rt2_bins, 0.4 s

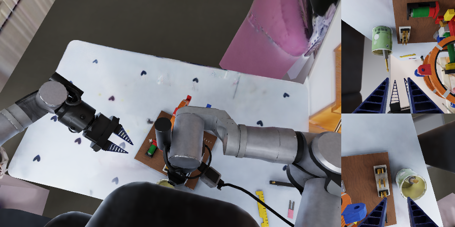R 219 -28 186, -20 -11 -97, -94 32 16, 32. L 270 165 185, -20 -74 -64, 96 -27 2, 30. Camera 140 -12 915, 36 8 -93, 23 -97 0

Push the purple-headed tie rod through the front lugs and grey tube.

0 113 141 121 102 129 137 176 127 131 124 128 130 130 182
